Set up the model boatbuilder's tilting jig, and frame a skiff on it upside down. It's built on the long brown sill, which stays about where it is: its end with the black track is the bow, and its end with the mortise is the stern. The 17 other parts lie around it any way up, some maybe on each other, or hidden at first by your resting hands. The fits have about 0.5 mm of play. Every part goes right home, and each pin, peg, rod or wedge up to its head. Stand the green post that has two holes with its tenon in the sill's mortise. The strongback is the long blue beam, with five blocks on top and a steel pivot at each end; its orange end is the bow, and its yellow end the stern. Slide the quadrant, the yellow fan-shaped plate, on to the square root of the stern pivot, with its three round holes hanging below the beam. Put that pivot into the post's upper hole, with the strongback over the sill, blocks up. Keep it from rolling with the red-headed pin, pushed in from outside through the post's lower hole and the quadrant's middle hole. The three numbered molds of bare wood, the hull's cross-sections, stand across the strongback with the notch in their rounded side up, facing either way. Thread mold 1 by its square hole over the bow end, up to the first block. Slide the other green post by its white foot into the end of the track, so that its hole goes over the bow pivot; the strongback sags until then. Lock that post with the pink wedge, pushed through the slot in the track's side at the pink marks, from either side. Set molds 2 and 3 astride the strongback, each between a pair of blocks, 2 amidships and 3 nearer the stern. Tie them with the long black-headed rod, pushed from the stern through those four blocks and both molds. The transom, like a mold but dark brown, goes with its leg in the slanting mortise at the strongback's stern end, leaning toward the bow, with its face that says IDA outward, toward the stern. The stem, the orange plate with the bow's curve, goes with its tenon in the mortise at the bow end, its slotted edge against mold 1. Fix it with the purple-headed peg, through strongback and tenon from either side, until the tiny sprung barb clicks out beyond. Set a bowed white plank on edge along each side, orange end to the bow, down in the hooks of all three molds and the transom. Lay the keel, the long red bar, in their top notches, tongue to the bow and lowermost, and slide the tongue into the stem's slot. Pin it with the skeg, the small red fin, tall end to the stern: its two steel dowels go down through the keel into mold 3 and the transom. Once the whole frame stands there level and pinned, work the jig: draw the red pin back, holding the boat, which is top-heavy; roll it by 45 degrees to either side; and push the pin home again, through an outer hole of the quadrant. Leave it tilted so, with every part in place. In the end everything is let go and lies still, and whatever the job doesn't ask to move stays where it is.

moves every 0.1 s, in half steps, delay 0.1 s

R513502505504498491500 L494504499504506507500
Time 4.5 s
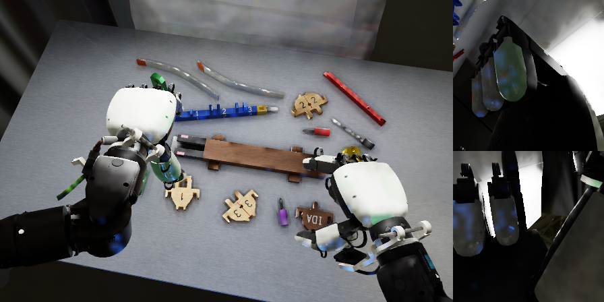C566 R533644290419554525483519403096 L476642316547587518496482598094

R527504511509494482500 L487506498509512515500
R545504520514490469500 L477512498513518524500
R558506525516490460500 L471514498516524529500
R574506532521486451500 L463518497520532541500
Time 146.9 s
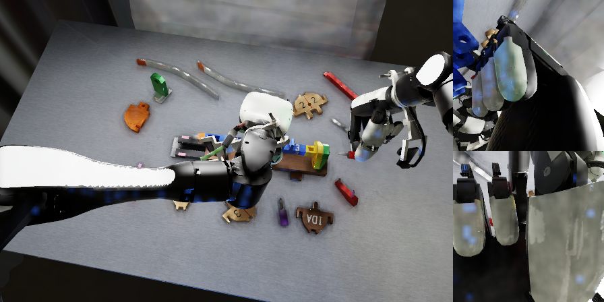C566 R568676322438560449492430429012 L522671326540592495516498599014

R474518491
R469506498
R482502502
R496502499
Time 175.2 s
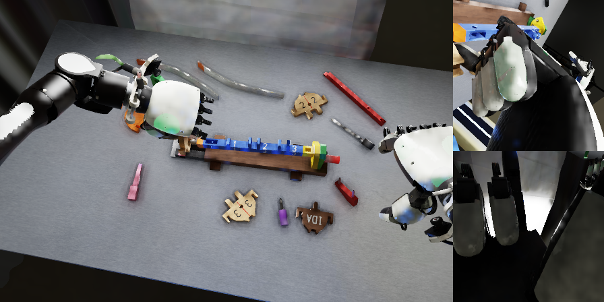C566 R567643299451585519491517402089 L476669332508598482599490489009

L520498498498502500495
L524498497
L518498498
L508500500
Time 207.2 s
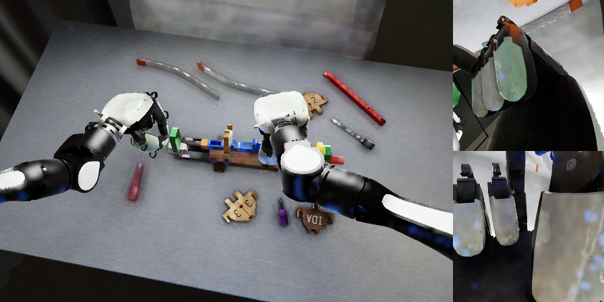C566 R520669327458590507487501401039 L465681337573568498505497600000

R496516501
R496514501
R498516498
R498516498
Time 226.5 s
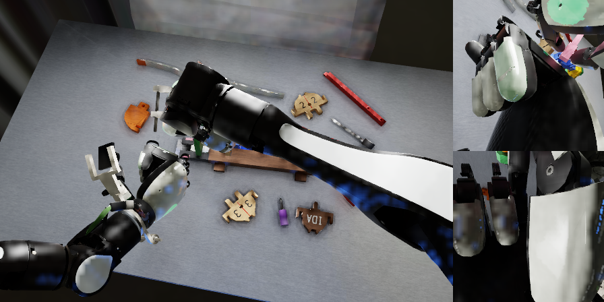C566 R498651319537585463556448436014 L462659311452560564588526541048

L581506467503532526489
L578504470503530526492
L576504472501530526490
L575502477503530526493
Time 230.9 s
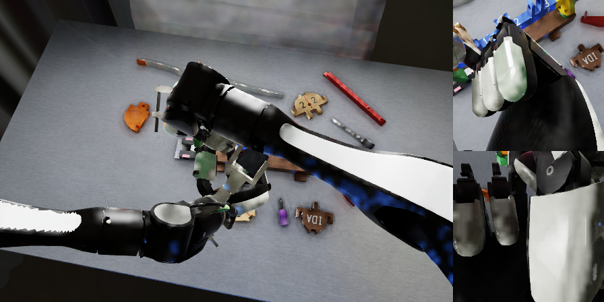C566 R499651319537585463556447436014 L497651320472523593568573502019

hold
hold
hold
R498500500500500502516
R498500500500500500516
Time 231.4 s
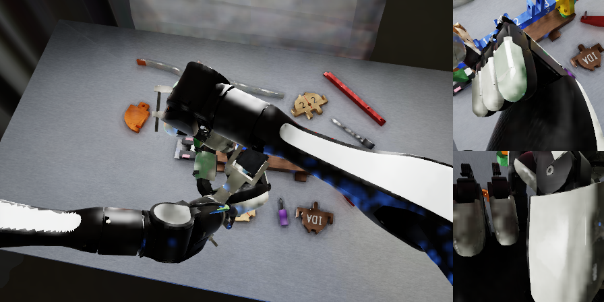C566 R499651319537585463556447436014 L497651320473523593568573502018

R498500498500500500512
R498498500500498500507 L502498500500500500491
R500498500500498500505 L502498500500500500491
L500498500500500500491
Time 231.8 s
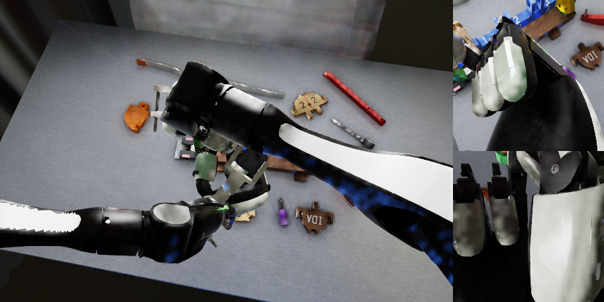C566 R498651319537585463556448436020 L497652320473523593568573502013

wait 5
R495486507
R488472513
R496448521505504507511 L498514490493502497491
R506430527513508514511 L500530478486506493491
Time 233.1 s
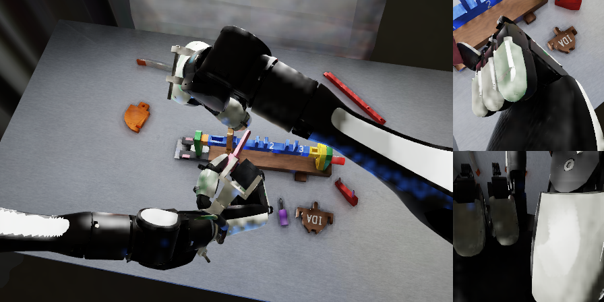C566 R512631324517595475552470420045 L499663307490548587577559476013

R642498463528534507531 L459560449458502474491
R637512450527536505524 L447560462458494474491
R633522443529538502530 L431558483460484473491
R632532437531542500523 L422556495462478473491
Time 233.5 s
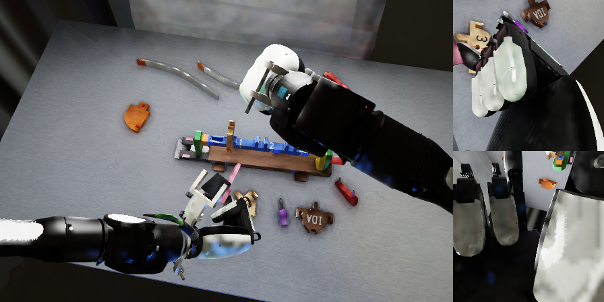C566 R535633315505600492529491405072 L492675298501573568588531465013

R624534438529540500523 L419552504466472474491
R618534440527538501517 L422548506471472477491
R604530449523534502512 L434544507477474478491
R591528455520528498508 L443540509481476477491
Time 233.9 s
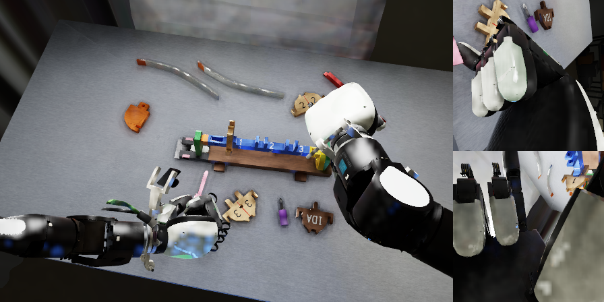C566 R553638306501600507506507400087 L480682299503584554597511477013

R573520465516522499505 L460536516484478481491
R561518469512518498500 L472534524489482484491
R549512478508514498500 L488520531496490493491
R541510482505510497500 L496512531
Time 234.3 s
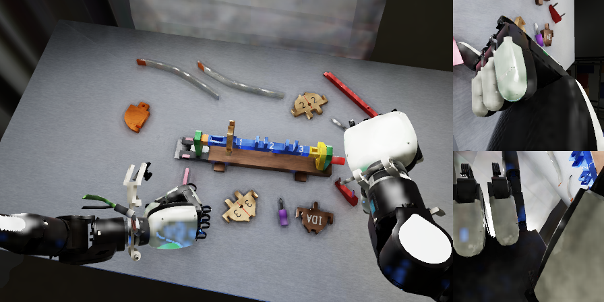C566 R563642300500599516493516402088 L475687303508588548599497489013

R526504489504506497500 L500504520
R515502495 L496504511
R508502498 L495504503
R506502499 L495504503
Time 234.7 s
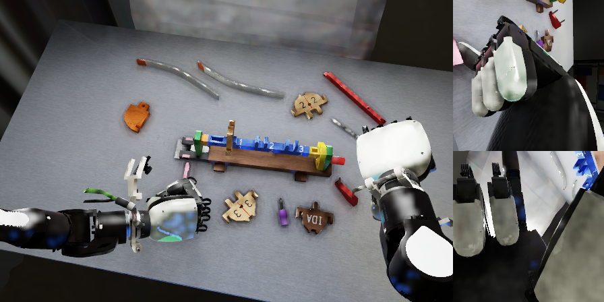C566 R566642299500598518491518402088 L475687305508587548599497489013

R506502499 L495504503
R506500499 L496504503
R504500499 L496504503
L496504503
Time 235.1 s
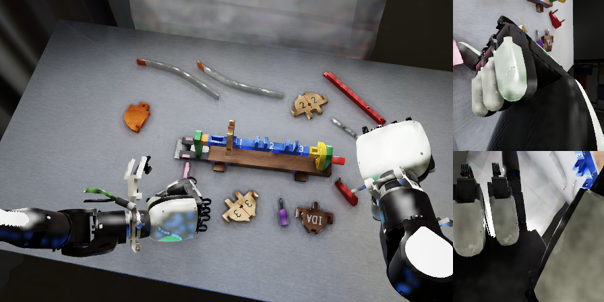C566 R566642299501598518491518402089 L475687305508587548599497488013

L496504501
L496504501
L496504501
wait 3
L495502505502502500491
L493504507504504499491
L492504510504504499491
L491506508504504499491
L491506506
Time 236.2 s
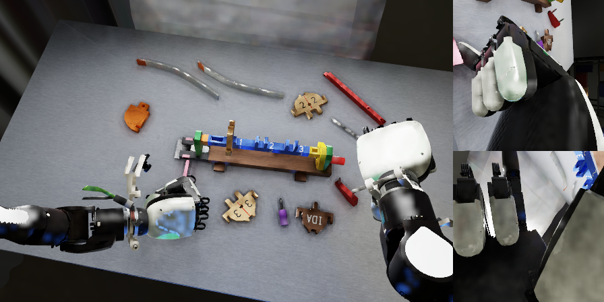C566 R566642299501598518491518402089 L475687307511585551599496485013

L492506502
L494506499
L494506499
L494506499
L494506499
L494506499
L494504499
L494506499
L494506499
L496504499
L496504499
L496504499
L496504499
L496504499
L496504499
L496504499
L496504499
L496504499
L496504499
L496504499
L492506500499498504491
L489510498499496504491
L489510498497498505491
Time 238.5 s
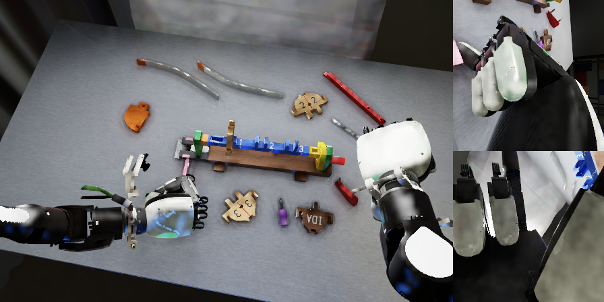C566 R566642299501598518491518402089 L475687307511585552599496485013

L489508498
L489508498
L491508498
L491508498
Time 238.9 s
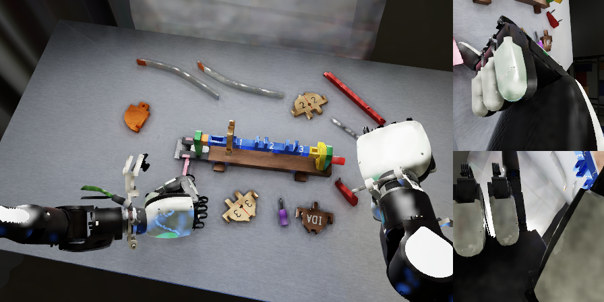C566 R566642299501598518491518402089 L474687307512585551599495485013

L489508498
L489508498
L491508498
L491508498
L489508498
L489508498
L491508498
L489508498
L491508498
L491510498
L491508498
L491508498
L491508498
L491510498
L491508498
L491508498
L491508498
L491510498
L491510498
L491508498
L491508498
L491508498
L491508498
L489510498
L490510500
L490510502
L491510504
L491510504
L491510506
L492510510
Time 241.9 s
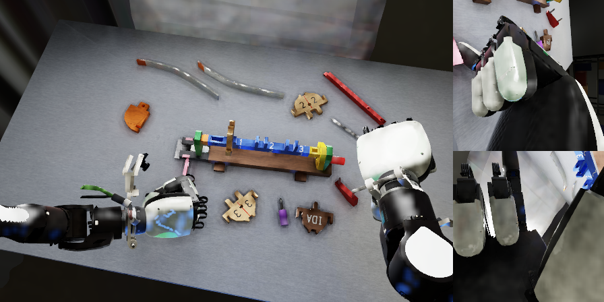C566 R566642299501598518491518402089 L474687307512585551599495484013

L492508512
L495508524
L495508534
L496508529503498505491
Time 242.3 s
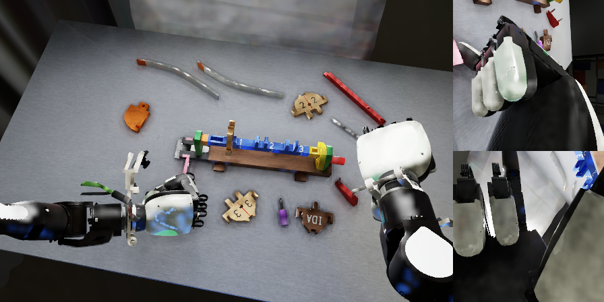C566 R566642299501598518491518402089 L475687308513586549598495483013

L493510526503496505491
L500500500500500500491
L500500500
hold
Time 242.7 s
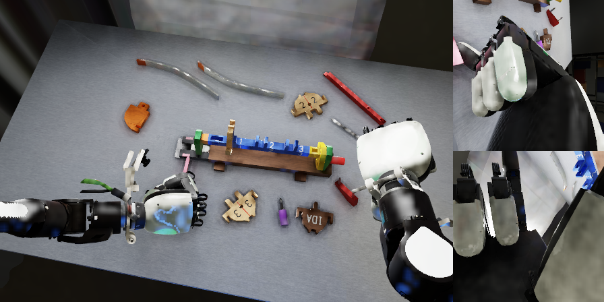C566 R566642299501598518491518402089 L474687308513586549598495483013

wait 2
L498500500
L495500497
L497500496
L497500496
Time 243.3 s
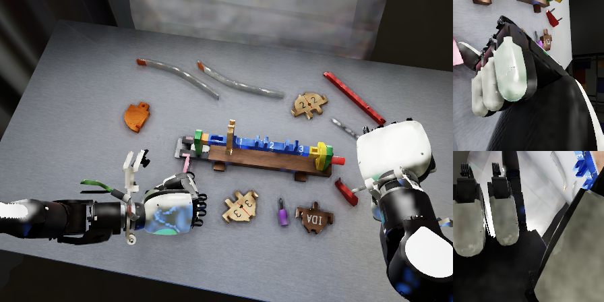C566 R566642299501598518491518402089 L474687308513586550598495483013

L497500496
hold
hold
hold
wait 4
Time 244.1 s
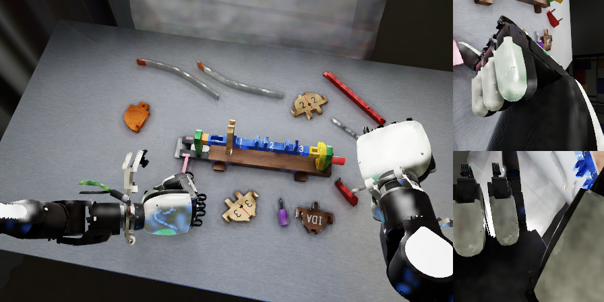C566 R566642299501598518491518402089 L474687308512586550599495483013

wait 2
L499502496501500504491
L499504494501498506491
L499504494
L501504496
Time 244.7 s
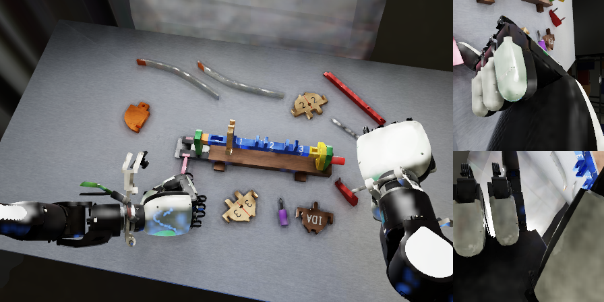C566 R566642299501598518491518402089 L473687308510586551599498484013

L501504496
L501504496
L502504498
L501504496
L501504496
L502502498
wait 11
L501504496496500503491
L501504496
L501504496
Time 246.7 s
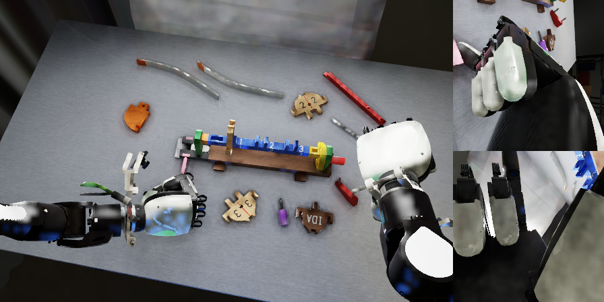C566 R566642299501598518491518402089 L473687308509586550599499484013

L501504496
L501504496
L501504496
L501504496
L501504496
L501504496
L501504496
L501504496
L501504496
L501504496
L501504496
L501504496
L501506494496502499491
L502508491
L502508491
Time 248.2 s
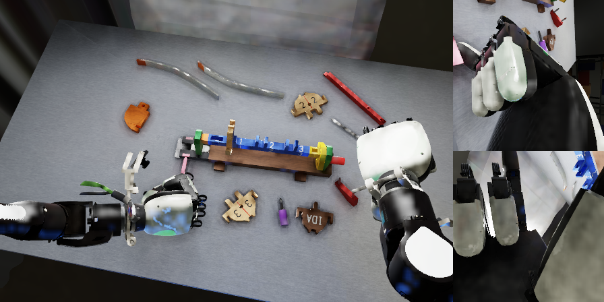C566 R566642299501598518491518402089 L473687308510586550599498484013

L502508491
L502508491
L502508491
L502508491
L502508491
L502508491
L502508491
L502508491
L502508491
L502508491
L502508491
L502508491
L502508491
L501508494
L501508496
L502508498
L502508500
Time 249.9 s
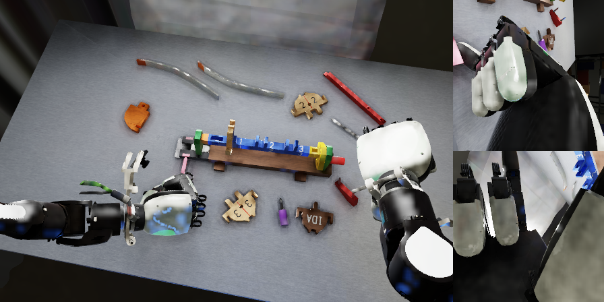C566 R566642299501598518491518402089 L473687308510586550599498483013

L502508502
L503508504
L503508505
L506508517
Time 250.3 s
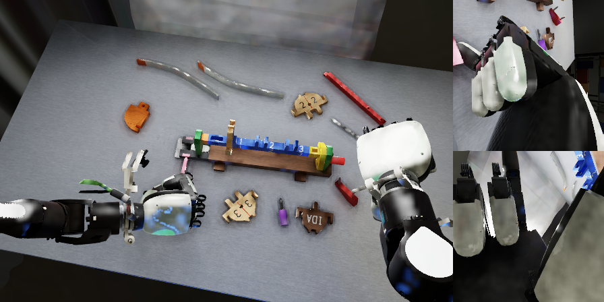C566 R566642299501598518491518402089 L473687308511587549598497482013

L506508529
L506508527
L500500500500500500491
L500500500
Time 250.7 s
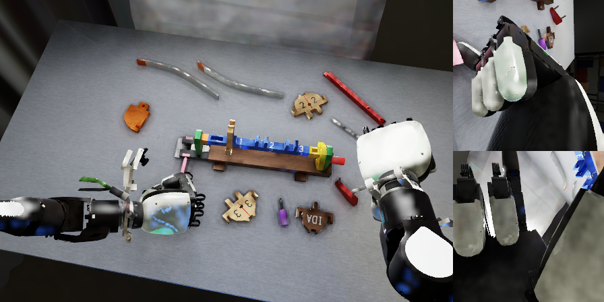C566 R566642299501598518491518402089 L473687308511587547598498482013

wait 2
L504500497502500502491
L505502495507498503491
L505502495
L504502497
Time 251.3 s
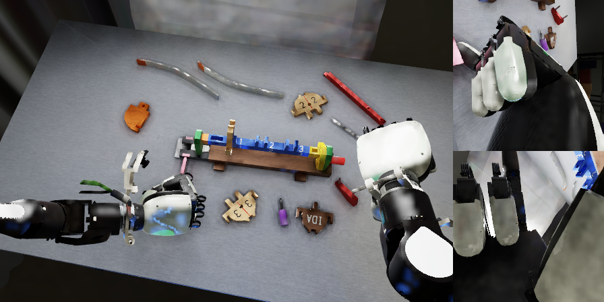C566 R566642299501598518491518402089 L473687308509586550599500483013

L504502497
L505502497
L504502497
L504502497
L504502497
L504502497
L504502497
L504502497
L504502497
L504502497
L504502497
L505502495
L507504495498502498491
L505504495
L505504495
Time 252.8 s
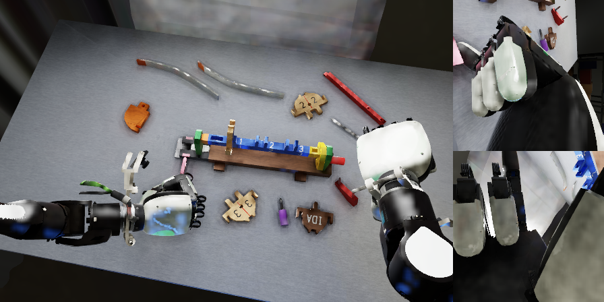C566 R566642299501598518491518402089 L473687308509586550599499483013

L505504495
L505504495
L505504495
L505504495
L505504495
L505504495
L505504495
L505504495
L505504495
L505504495
L505504495
L507502495
L507502495498500500491
L507502496
L508502498
L508502500
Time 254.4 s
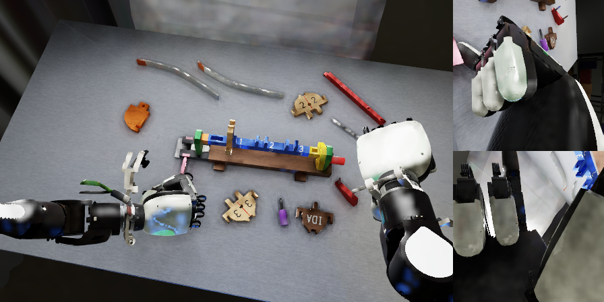C566 R566642299501598518491518402089 L473687308509586550599500483013

L509502502
L509502504
L509502506
L512502518
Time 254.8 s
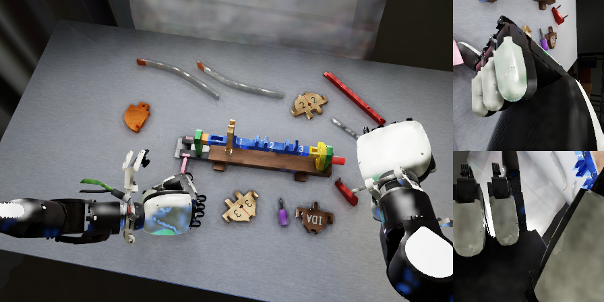C566 R566642299501598518491518402089 L473687308509587548598500482013

L514504530
L511504526
L500500500500500500491
L500500500
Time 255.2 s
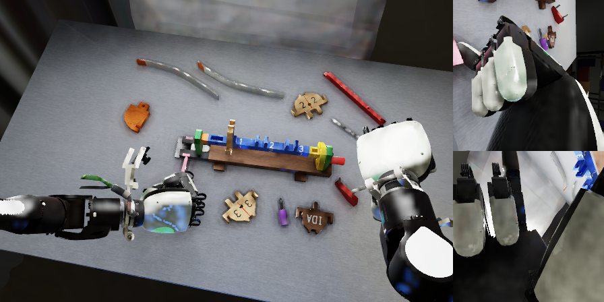C566 R566642299501598518491518402089 L473687309510588547598499481013

L500500492
L500500492
L499500494
L499500496
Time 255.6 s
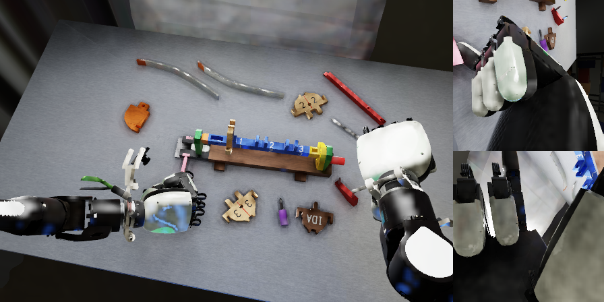C566 R566642299501598518491518402089 L473687309509587548598499482013

L499500496
L501500496
L498498492
L498498488
L500498490
L501498496
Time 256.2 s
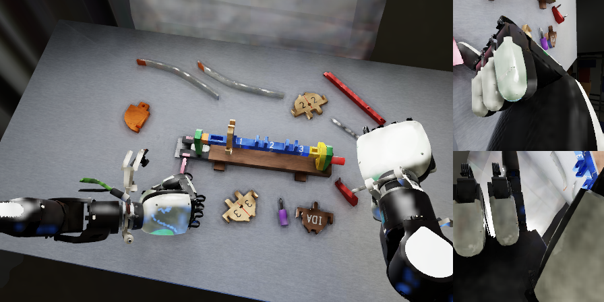C566 R566642299501598518491518402089 L472687308509587548598500482013

L504498497
L504498497
L504498497
L504498497
L504498497
L504498497
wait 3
L504500501
L509502502504502501491
L509502502
L507502503
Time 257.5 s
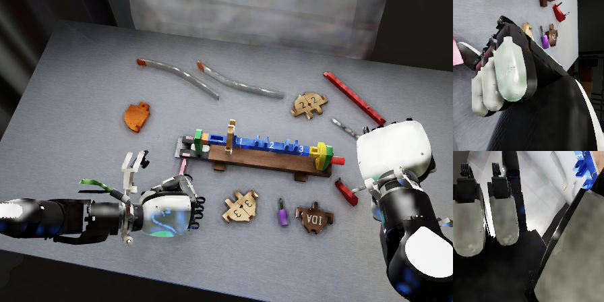C566 R566642299501598518491518402089 L472687307508587549598501481012

L507502503
L507500505
L507500505
L507502503
L507502503
L507500503
L507500503
L507502503
L507502505
L507502503
L507500503
L507502503
L507502503
L507502503
L507500505498500498491
L507498505
L507498507
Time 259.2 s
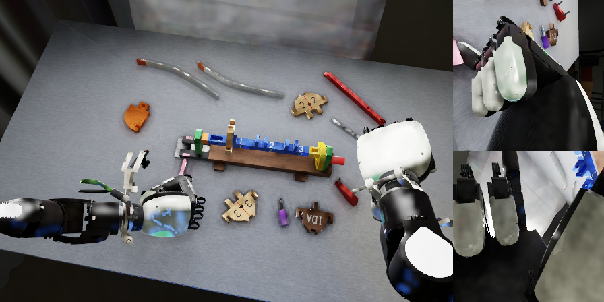C566 R566642299501598518491518402089 L472687307508587548598501481012

L507498505
L507498505
L507500505
L507498505
L507498505
L507500505
L507498505
L507498505
L507498505
L507498505
L507498505
L507498505
L507498505
L505498505
L507498505
L507498505
L507498505
L507498505
L507498505
L507498505
L507498505
L507498505
L507500505
L507500505496500499491
L507500505494500499491
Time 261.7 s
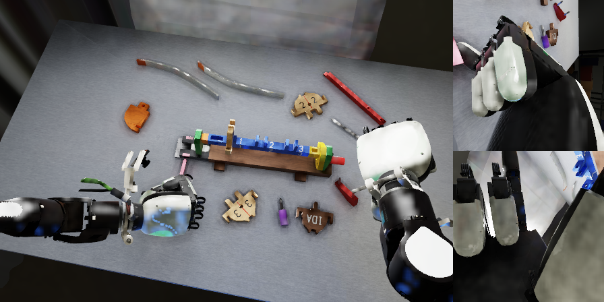C566 R566642299501598518491518402089 L472687307508588547598501481013

L507500507
L507502507
L508500509
L508500511
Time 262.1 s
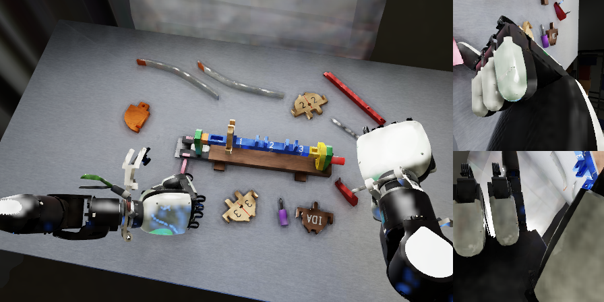C566 R566642299501598518491518402089 L472687307508589545598501480012

L509500513
L509500516
L511500526
L512500538
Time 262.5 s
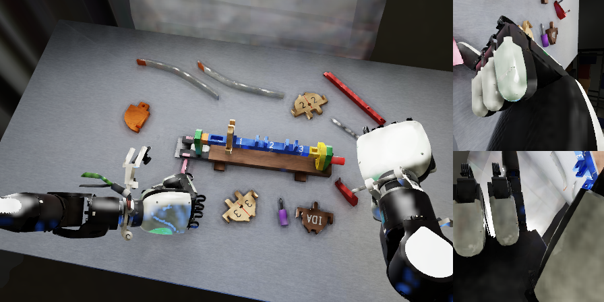C566 R566642299501598518491518402089 L473687308509590543598501479012

L509500535
L505500525
L504500522
L504500522
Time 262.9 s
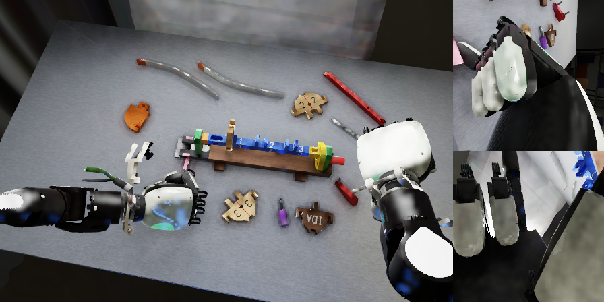C566 R566642299501598518491518402089 L474687309509590543598500479012

L504500522
L504500522
L504500522
L504500522
L504500522
L504500522
L504500522
L504500522
L504500522
L504500522
L504500522
L504500522
L504500522
L504500522
L501500506
L498498492506496499491
L500498492
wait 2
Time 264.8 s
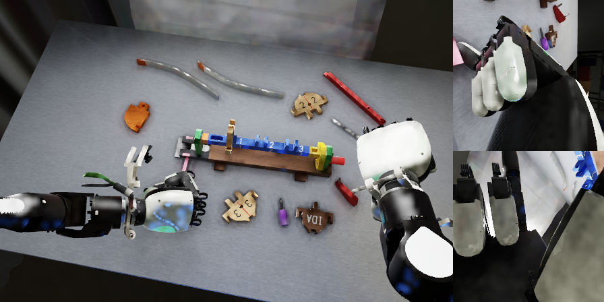C566 R566642299501598518491518402089 L473687308509589545598500481012

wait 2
L502500498506500499491
L501502496512500498491
L501502496508498498491
hold
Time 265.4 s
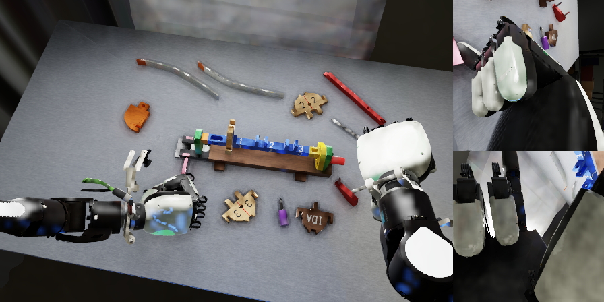C566 R566642299501598518491518402089 L473687308509586550598501481012

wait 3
L504502499
L504502499
L504502501
L505502505
L505502507
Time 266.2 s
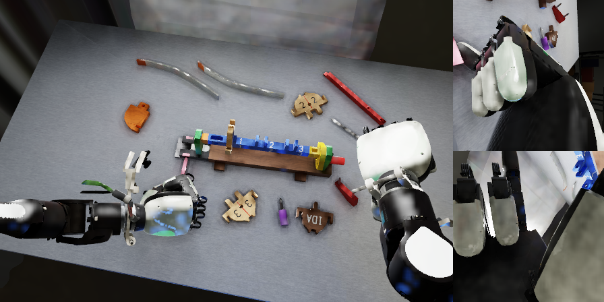C566 R566642299501598518491518402089 L473687308509586550598501481012

L505500507
L504502511
L505502513
L507500523
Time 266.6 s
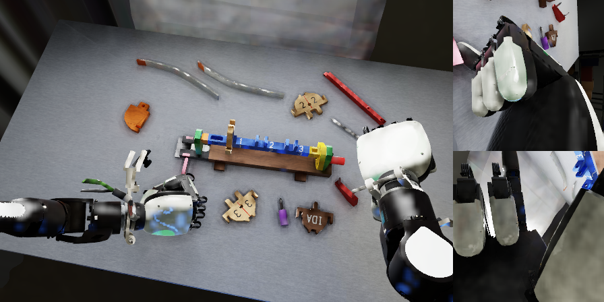C566 R566642299501598518491518402089 L474687308509587549598501480012

L507500535
L504502532
L500500500500500500491
L500500500500500500491
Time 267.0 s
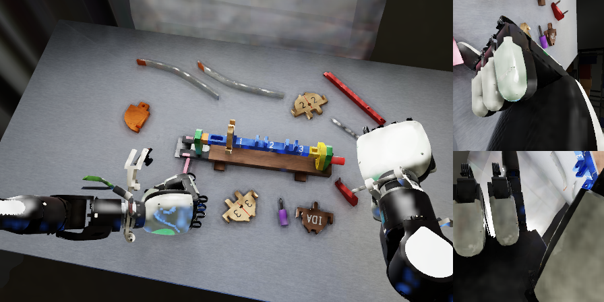C566 R566642299501598518491518402089 L474687309510587549598500480012

hold
hold
hold
hold
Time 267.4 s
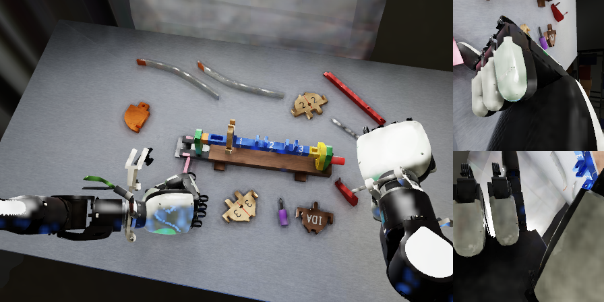C566 R566642299501598518491518402089 L474687308510587548598500479012

L498500498
L497498495
L497498495
L497498496
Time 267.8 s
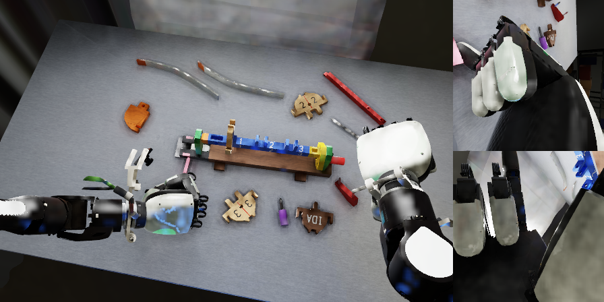C566 R566642299501598518491518402089 L474687308510587548598500480012

hold
hold
hold
hold
